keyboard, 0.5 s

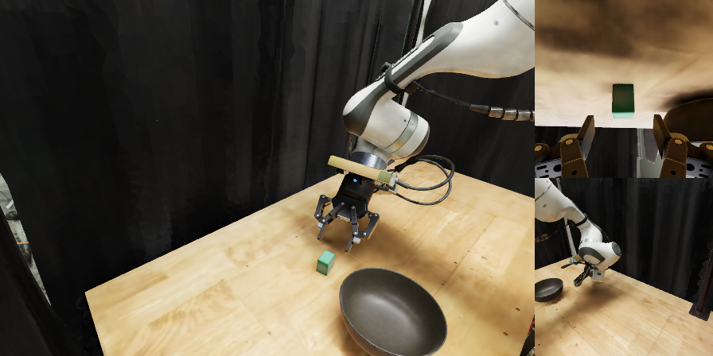R 159 427 478, -43 65 -62, 82 -1 -57, 63. Camera 481, 1 48 88, 100 -2 0

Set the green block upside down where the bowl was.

> a6 f13 s10 e1 x1
